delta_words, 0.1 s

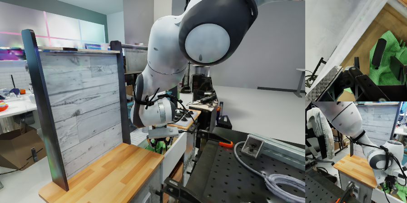R 45 467 701, 8 99 12, -99 9 -7, 50. Camera 549, 0 27 96, 100 0 0

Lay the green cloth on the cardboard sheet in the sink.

R up 54 near 7 cw 4 tipleft 9 close 22
